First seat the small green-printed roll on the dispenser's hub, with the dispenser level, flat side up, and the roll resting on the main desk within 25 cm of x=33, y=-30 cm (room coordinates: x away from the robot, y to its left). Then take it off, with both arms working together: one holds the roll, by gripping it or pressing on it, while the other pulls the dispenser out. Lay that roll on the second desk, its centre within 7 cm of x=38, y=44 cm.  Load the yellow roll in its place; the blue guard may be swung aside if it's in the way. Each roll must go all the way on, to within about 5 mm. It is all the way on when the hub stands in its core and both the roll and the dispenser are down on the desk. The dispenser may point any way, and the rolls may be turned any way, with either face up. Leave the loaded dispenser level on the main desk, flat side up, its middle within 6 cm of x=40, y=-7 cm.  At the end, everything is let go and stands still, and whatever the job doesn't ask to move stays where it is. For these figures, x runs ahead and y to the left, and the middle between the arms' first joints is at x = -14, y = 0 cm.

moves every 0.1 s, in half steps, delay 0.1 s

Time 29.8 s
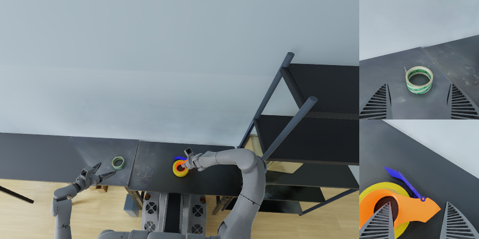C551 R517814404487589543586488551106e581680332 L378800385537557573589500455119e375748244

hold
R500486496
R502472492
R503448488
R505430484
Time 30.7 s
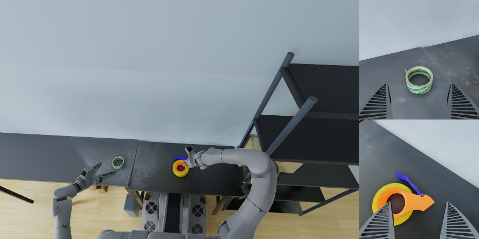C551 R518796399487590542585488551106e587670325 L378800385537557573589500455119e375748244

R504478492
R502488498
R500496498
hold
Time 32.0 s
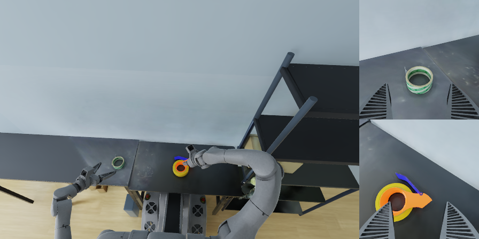C551 R519793398487590543585488551106e589668323 L378800385537557573589500455119e375748244

hold
hold
hold
hold
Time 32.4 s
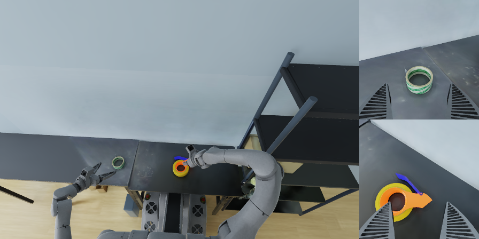C551 R519793398487590543585488551106e589668323 L378800385537557573589500455119e375748244

hold
hold
hold
hold
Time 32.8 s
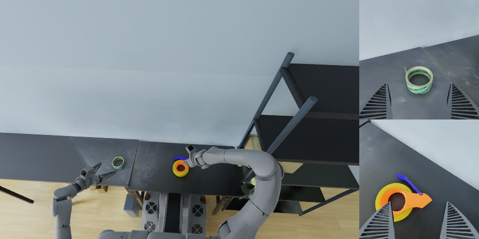C551 R519793398487590543585488551106e589668323 L378800385537557573589500455119e375748244

done
